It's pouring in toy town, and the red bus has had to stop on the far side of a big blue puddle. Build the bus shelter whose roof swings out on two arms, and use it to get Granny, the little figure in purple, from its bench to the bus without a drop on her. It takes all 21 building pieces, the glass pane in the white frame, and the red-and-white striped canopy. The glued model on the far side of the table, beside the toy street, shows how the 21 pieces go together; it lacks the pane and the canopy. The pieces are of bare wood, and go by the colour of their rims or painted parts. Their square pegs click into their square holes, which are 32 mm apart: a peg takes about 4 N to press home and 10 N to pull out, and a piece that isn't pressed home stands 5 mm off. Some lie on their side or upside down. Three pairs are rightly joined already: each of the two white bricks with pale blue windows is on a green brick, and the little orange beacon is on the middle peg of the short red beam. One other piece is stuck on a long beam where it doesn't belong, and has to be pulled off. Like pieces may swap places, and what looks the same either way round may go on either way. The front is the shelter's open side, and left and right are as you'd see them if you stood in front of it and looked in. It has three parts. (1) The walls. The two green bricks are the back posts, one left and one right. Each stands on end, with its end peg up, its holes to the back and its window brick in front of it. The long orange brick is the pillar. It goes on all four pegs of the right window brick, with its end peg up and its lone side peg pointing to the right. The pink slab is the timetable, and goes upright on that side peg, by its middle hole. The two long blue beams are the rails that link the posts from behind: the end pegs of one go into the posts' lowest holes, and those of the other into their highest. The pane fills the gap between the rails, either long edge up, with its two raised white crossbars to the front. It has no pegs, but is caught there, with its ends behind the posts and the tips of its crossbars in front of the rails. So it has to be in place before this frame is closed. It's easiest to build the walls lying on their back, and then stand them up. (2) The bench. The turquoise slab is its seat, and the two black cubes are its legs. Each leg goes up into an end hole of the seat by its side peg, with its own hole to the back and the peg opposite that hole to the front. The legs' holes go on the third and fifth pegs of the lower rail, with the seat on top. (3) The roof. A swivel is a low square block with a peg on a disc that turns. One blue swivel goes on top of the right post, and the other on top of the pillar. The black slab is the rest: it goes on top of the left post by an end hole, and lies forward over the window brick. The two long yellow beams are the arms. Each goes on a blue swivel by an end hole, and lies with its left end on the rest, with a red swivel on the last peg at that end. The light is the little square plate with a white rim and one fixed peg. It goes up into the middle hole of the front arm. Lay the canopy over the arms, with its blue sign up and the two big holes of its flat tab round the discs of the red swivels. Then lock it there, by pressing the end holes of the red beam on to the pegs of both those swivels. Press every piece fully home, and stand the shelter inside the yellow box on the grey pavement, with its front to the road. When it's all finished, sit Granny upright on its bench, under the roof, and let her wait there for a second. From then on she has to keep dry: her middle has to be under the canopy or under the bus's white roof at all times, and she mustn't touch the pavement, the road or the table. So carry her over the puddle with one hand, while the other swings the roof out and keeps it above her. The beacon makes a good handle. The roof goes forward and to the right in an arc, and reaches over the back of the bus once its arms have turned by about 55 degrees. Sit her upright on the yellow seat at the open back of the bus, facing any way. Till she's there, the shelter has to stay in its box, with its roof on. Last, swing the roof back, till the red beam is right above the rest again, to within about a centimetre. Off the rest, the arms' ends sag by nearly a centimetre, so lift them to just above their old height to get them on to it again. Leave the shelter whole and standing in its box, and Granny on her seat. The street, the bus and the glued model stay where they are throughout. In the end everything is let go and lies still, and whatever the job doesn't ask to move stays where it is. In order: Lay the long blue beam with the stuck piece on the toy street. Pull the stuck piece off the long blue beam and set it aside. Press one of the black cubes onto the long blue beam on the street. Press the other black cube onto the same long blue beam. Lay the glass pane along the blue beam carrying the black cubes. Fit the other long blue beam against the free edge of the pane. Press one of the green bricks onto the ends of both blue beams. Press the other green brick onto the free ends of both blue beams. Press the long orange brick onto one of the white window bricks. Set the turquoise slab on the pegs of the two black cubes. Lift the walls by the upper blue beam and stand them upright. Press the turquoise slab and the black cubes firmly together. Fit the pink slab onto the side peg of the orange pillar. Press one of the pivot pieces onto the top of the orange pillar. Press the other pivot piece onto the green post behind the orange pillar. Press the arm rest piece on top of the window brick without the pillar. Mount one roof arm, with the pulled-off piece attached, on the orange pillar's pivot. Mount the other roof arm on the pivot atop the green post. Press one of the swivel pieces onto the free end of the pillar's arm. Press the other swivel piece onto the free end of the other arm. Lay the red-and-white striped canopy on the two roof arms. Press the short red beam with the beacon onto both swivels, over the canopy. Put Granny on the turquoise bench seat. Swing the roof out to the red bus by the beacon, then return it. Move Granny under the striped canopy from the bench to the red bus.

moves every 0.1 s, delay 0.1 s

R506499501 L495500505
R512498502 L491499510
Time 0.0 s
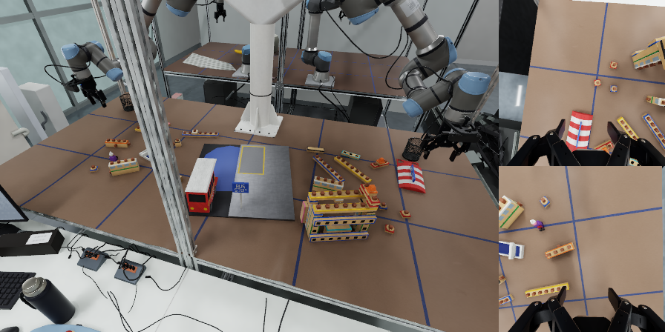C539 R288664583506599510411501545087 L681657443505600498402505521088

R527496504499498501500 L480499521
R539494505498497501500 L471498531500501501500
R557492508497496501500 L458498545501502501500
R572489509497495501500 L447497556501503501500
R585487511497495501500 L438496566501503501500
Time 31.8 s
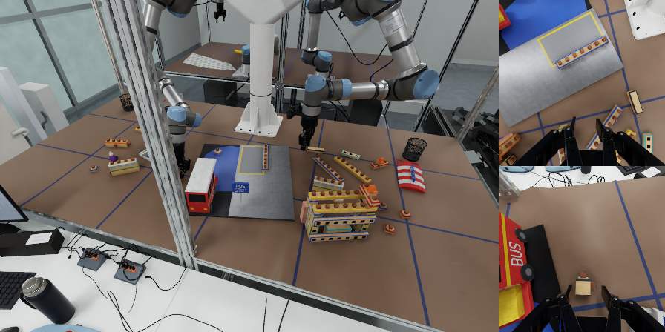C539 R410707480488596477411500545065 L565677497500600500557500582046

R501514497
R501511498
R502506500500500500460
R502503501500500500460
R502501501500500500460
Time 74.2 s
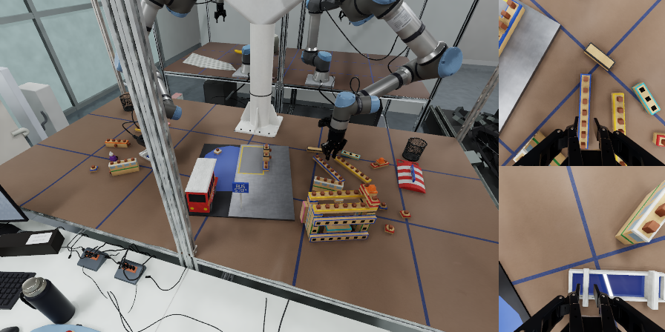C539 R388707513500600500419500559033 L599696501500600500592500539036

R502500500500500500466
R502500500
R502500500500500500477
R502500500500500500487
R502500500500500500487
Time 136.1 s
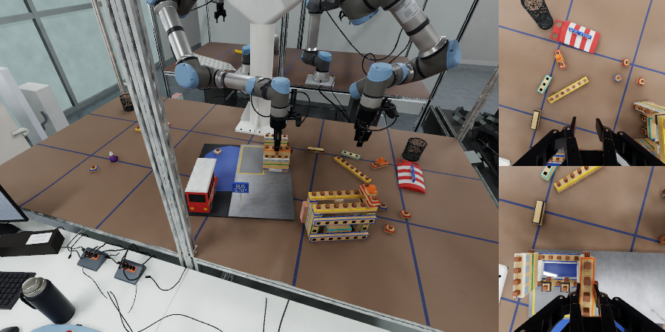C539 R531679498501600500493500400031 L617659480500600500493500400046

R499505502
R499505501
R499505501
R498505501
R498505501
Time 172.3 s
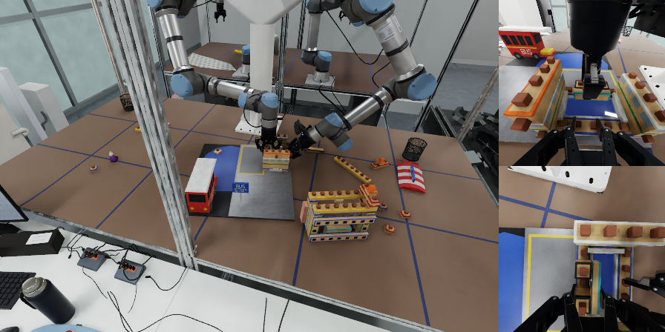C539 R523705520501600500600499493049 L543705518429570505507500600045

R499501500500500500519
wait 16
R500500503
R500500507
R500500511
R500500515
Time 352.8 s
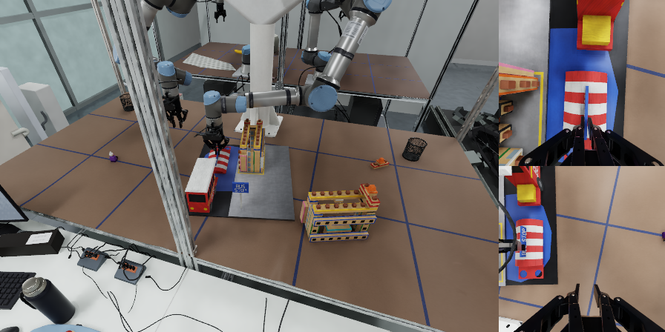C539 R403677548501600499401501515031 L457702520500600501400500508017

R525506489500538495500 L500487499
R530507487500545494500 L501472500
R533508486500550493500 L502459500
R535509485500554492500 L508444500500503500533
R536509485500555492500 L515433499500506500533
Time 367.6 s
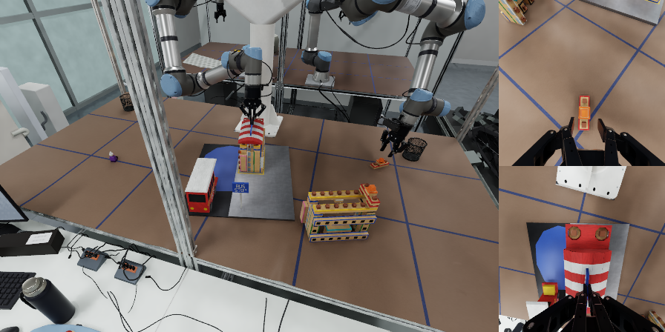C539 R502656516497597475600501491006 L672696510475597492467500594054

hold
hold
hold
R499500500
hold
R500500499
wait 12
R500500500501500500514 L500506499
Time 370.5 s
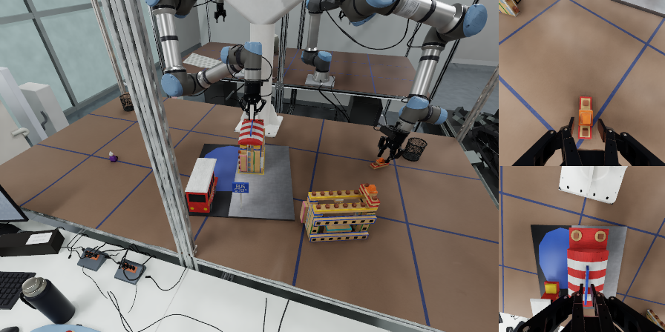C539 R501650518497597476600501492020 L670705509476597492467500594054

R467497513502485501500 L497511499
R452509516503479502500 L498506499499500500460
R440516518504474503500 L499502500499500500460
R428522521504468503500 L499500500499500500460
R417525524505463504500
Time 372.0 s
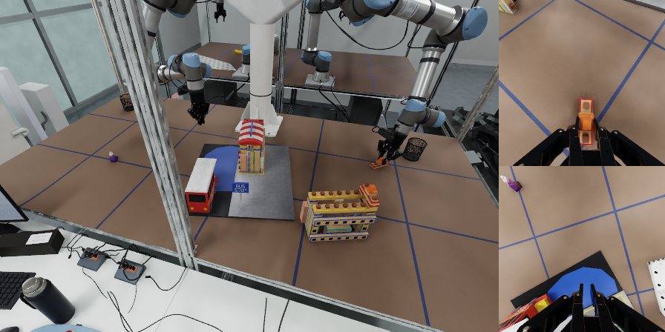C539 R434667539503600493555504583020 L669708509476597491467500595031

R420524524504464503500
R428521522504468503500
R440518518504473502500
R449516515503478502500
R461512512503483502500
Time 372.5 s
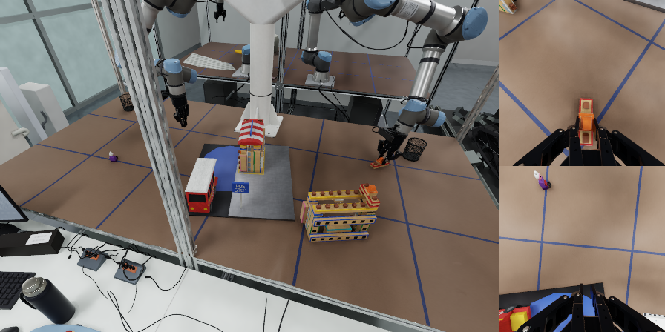C539 R411674546501600498522502598020 L669708509476597491467500595031

R471509509502487501500
R481506506501492501500
R488504504501495501500
R493503502
R496502501
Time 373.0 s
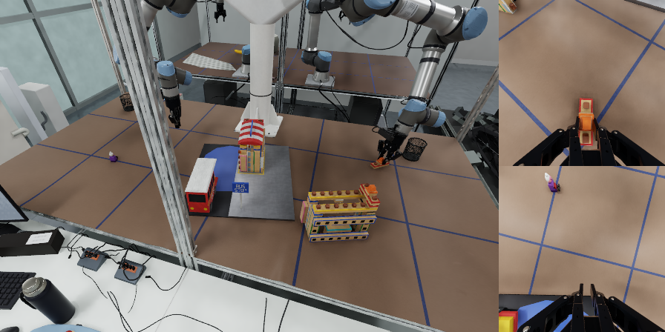C539 R403677548500600500509500600020 L669708509476597491467500595031

R498501501
R498501501
hold
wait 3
L499493500
L499486500
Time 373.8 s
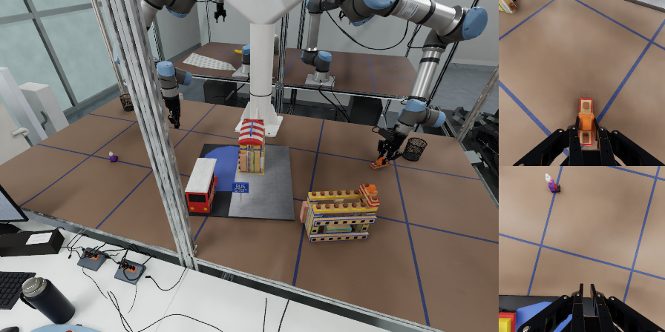C539 R402677548500600501508499600020 L669708509476597491467500595031

L494472501
L490460502
L476447506500501500490
L464437508500502500490
L452427511500503500490
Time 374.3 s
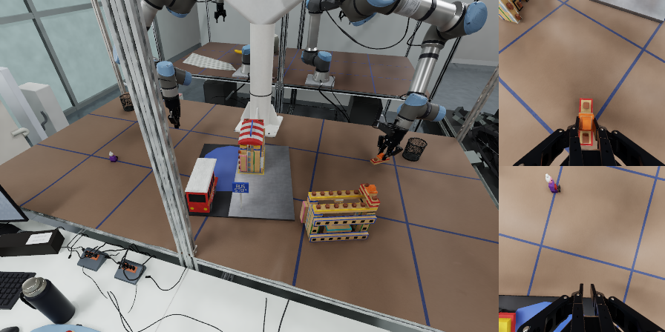C539 R402677548500600501508499600020 L666700509475597491468500595031

L444420513500504500490
L438416514500505500490
L435413515500505500490
L433412516500505500490
L432411516500505500490
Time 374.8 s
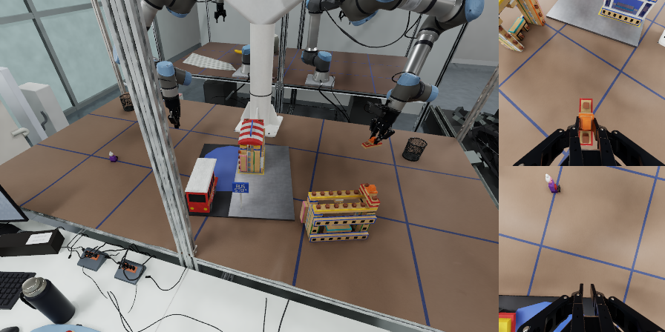C539 R402677548500600501508499600020 L650676512475597492471500596031

L427418517500505500490
L423425518500506500490
L415440520500506500490
L408454522500507500490
L400469523500508500490
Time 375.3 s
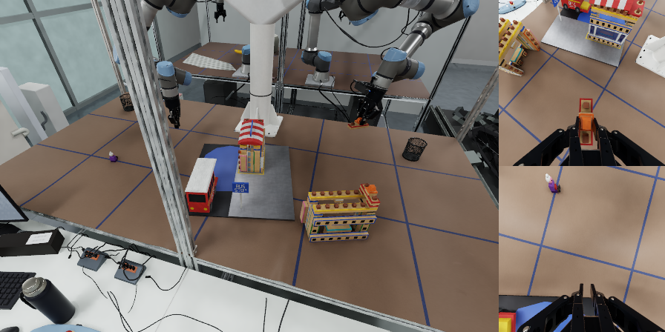C539 R402677548500600501508499600020 L627654517475597494477500597031

L396481524500508500490
L393489525500508500490
L392494525500508500490
L391496526500508500490
L391497526500508500490
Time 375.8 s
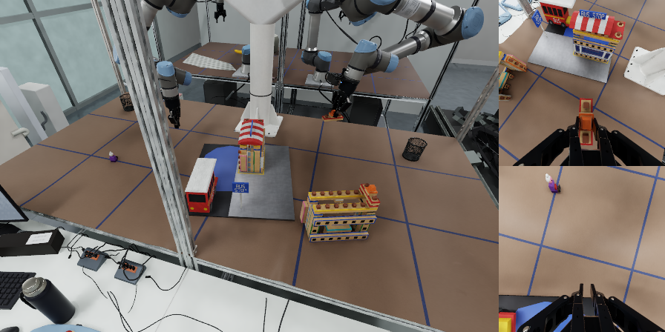C539 R402677548500600501508499600020 L596648524475597496485500599031

L391497526500508500490
L391497526500508501490
L390497526500508501490
L390497526500508501490
L391499525500508500490
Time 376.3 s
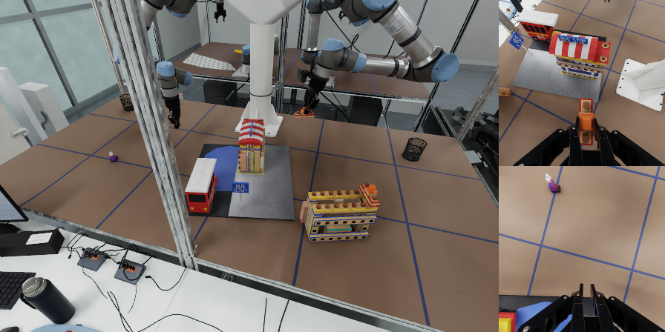C539 R402677548500600501508499600020 L563648532474596498493500600031

L391499525500508500490
L391499525500508500490
L392499524500508500490
L400499523500507499490
L407498521500506499490
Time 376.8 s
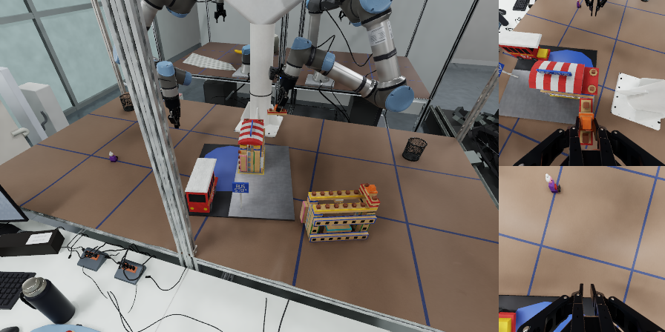C539 R402677548500600501508499600020 L531648539473596500501500600031

L422502518500505499490
L434505515500505500490
L452515511500504500490
L466524508
L479526505
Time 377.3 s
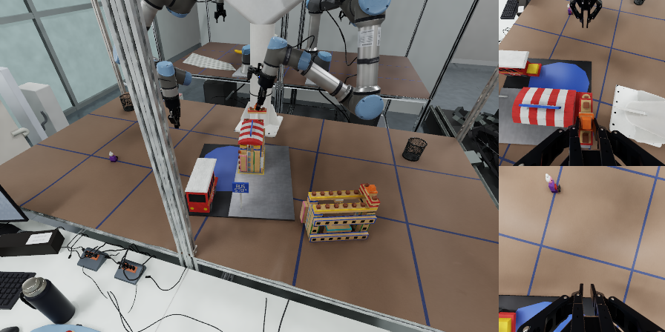C539 R402677548500600501508499600020 L508649544474597502507500600031

L488526503
L494519501
L497513501
L499508500
L500504500
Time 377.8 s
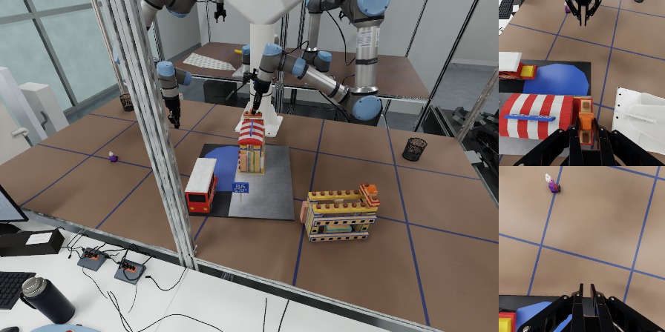C539 R402677548500600501508499600020 L504655545474596502508500600031

L500503500
hold
hold
hold
hold
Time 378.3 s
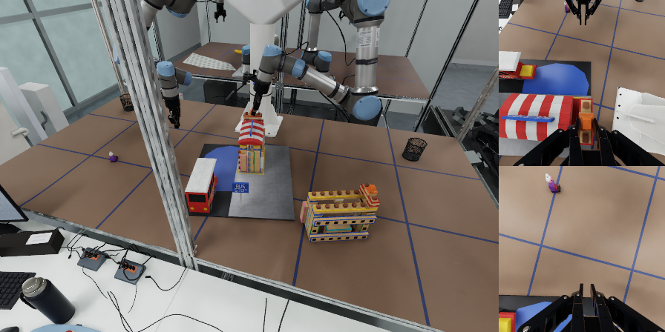C539 R402677548500600501508499600020 L504656545474597502508500600031

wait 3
L501502500
L502504500501501500490
L503506500
L503507500502502500490
L502505500
L502503499
hold
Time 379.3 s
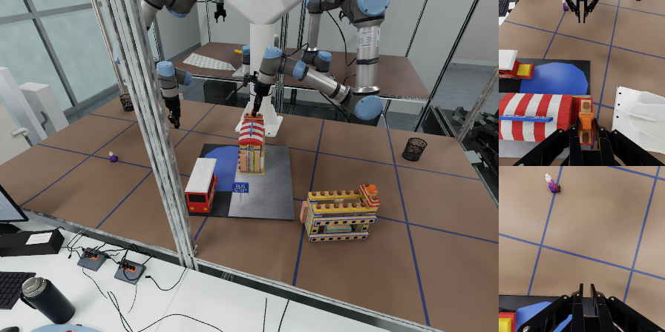C539 R402677548500600501508499600020 L505658546474597503509499600031

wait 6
L499501500
hold
L499502500
L499502500
hold
hold
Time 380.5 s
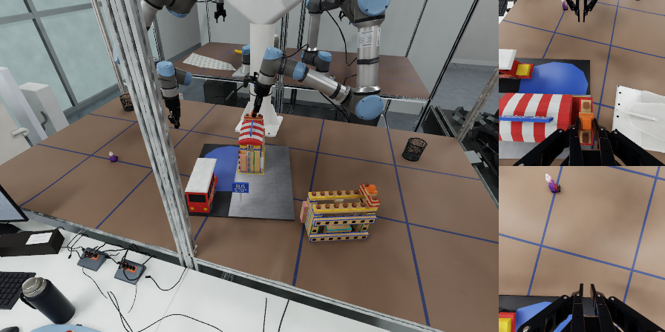C539 R402677548500600501508499600020 L505659545474596504510498600031

hold
L500501501
L500502501
L501502501
L501502501
L501502500
hold
L500502500
hold
L500502500
L500502500
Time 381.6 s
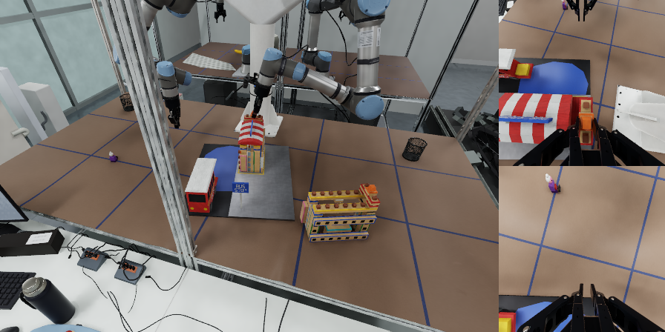C539 R402677548500600501508499600020 L505660545474596504510499600031

L500503500
L500502500
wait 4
L500501500
L500502500
L500502500
L500503500
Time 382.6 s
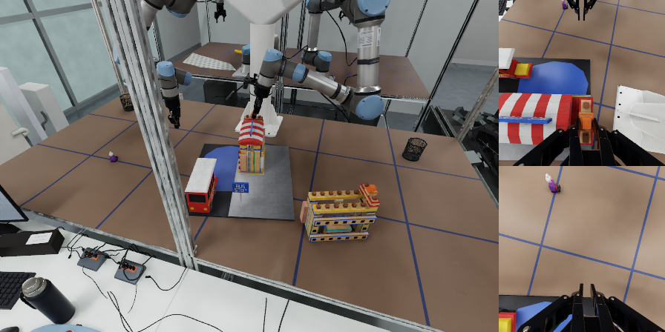C539 R402677548500600501508499600020 L505660545474596504510498600031

L501503500
L501503500
L501503500
L501504500
L501504500
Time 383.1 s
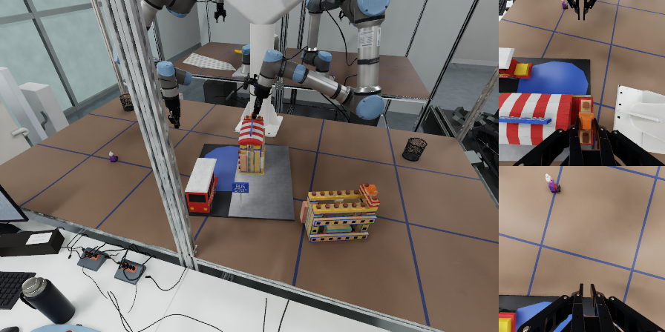C539 R402677548500600501508499600020 L505661545474596504510499600031

L501504500
L501503500
L501503500
L502503500
L502503500
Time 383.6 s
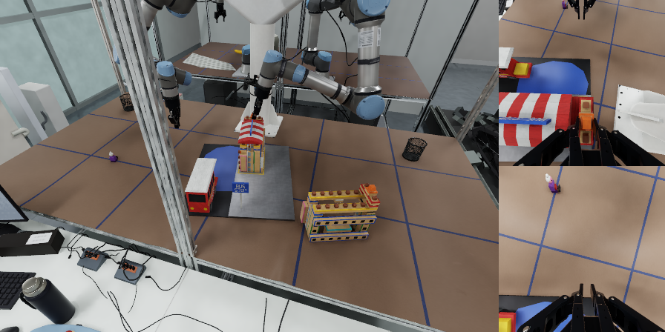C539 R402677548500600501508499600020 L505662545474596504510499600031

L502504500
L503504500
L500500500
hold
hold
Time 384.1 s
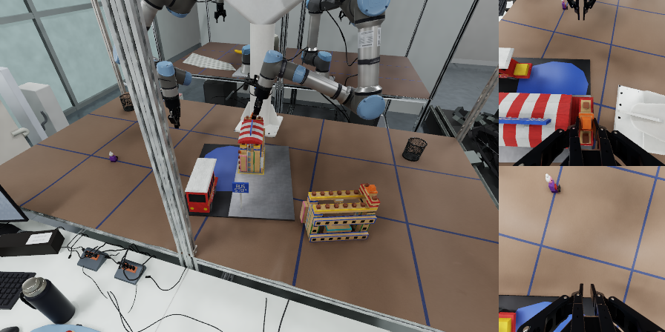C539 R402677548500600501508499600020 L505662545473596504510499600031

hold
hold
hold
hold
L500500500500500501514
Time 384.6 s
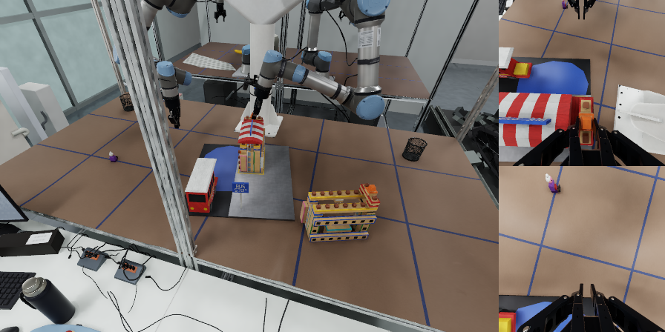C539 R402677548500600501508499600020 L505662545474596504510499600031

L500500500500500501508
L500500500500500501508
L500500500500500500508
L501500500500500500507
hold
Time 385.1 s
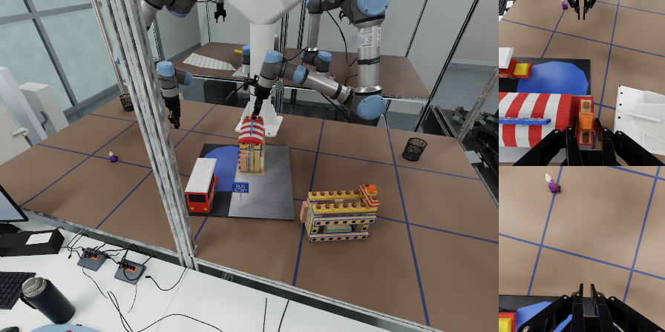C539 R402677548500600501508499600020 L505662545473596504510499600040

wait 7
L501496500
L502491499
L504485499
L505479498
L505478498
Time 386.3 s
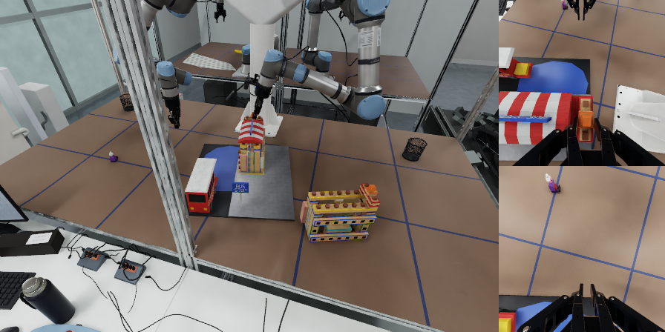C539 R402677548500600501508499600020 L506660545473596504510498600039

L504480499
L503486499
L501491499
L500494499
L500497499
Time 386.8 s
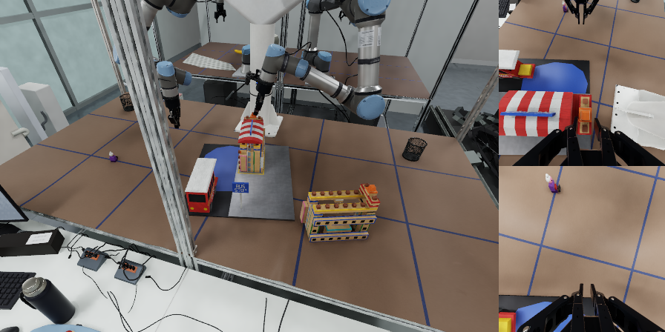C539 R402677548500600501508499600020 L507655545473596504510498600039

L499498499
hold
hold
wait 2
R496498499499501501532
R491497499499502503532
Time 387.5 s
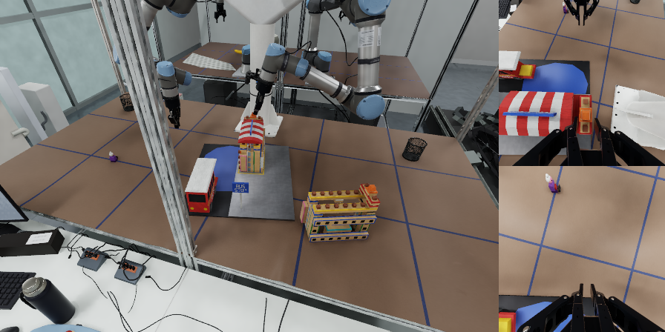C539 R402677548500600501508499600020 L507655545473596504510499600039

R476497497498506508532
R462498496498509512532
R440500495496513519521
R422502494495516525506
R409500496494518530500
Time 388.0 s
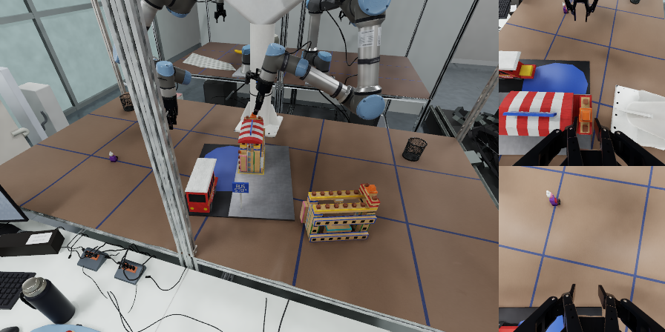C539 R394677548490600499514502599052 L507655545473596504510499600039

R400498497493518533500
R396493500493518535500
R394490502492517536500
R394484504492516537500
R395479506491515538500
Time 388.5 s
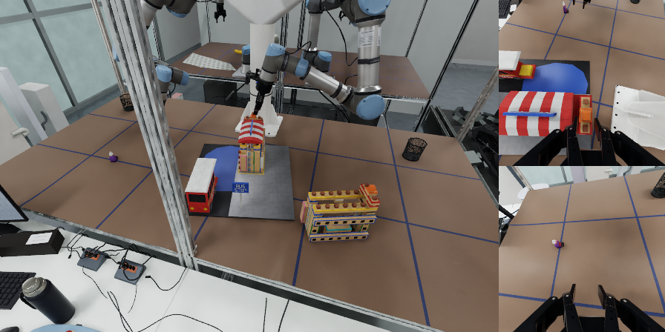C539 R365676547458591497529517594051 L507655545473596504510499600039

R397471507491513538500
R398466509491511539500
R401458509490509540500
R404452509490507542500
R409444508490505543500
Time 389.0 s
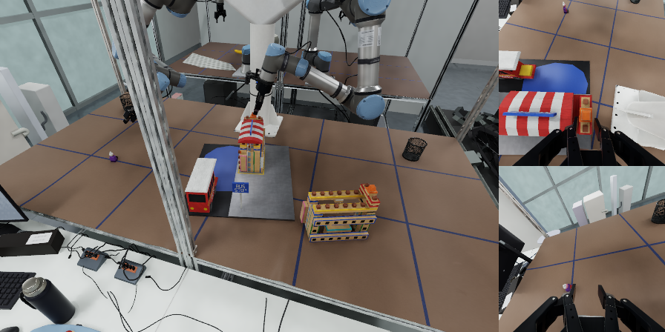C539 R335668549425567497530537588051 L507655545473596504510499600039

R413438506490502545500
R420431503490498547500
R425426500491495548500
R437422494492490549500
R447421489494486550500
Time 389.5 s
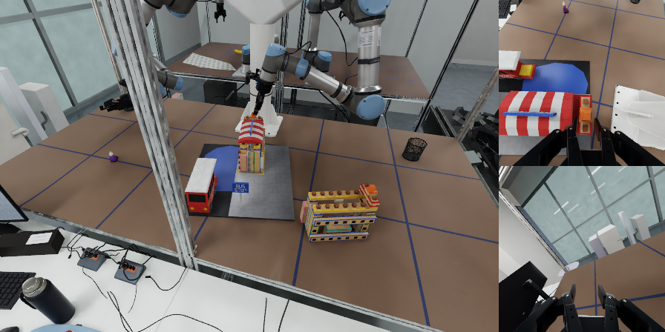C539 R309649551403525494509556582051 L507655545473596504510499600039

R462425481496480549500
R474429474499476548500
R489442466502470545500
R501454460506467542500
R513474455510463537500
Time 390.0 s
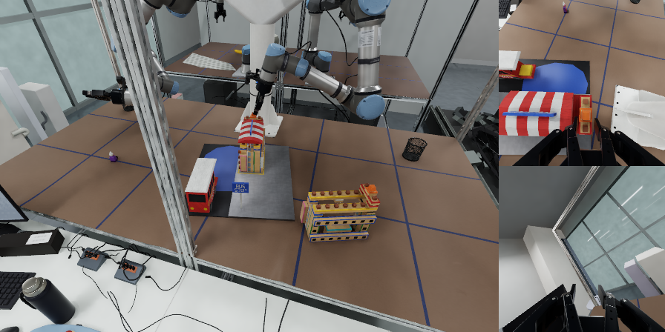C539 R297627545407474474464553577051 L507655545473596504510499600039

R522491452514460534500
R530515453519458528500
R535534455523458524500
R536557461528458518500
R536576467532460513500
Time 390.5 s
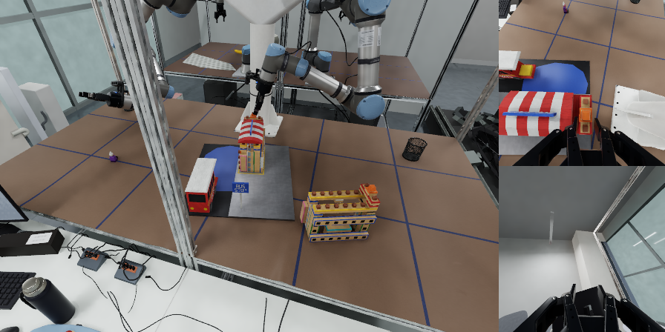C539 R304624531439453436422523558051 L507655545473596504510499600039

R532590478534463508500
R528599487535467505500
R523604499534471502500
R519606507534475500500
R514606515533479498500
